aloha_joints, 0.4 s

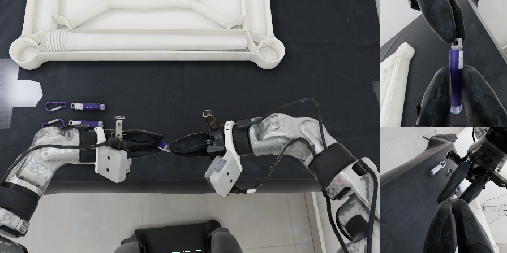R joints -64 -57 58 17 0 -52 27, 272 -13 127, 4 93 -37, 44 32 84, 3. L joints -55 48 -44 24 -21 -37 -55, 286 23 110, 3 -93 -37, -82 20 -54, 12. Camera 149 -8 719, 26 -5 -96, -11 -99 3
[-0.959, 0.840, -0.774, 0.422, -0.370, -0.649, -0.952, 0.15, -1.111, -0.996, 1.011, 0.297, -0.007, -0.905, 0.472, 0.03]

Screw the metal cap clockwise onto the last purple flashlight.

[-0.966, 0.822, -0.771, 0.452, -0.379, -0.689, -0.965, 0.00, -0.958, -1.007, 1.016, 0.218, 0.198, -0.807, 0.383, 0.00]
